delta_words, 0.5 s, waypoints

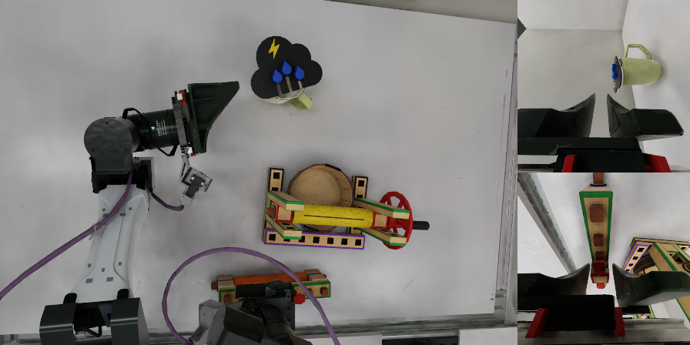R 132 611 -274, -4 100 -1, -1 1 100, 47. L 44 536 92, 99 0 17, 0 100 1, 21. Camera 702, 16 98 -6, 99 -16 0

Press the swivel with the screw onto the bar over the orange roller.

R right 3 up 8 away 1 tipleft 4 open 1 L up 1 ccw 1 open 1
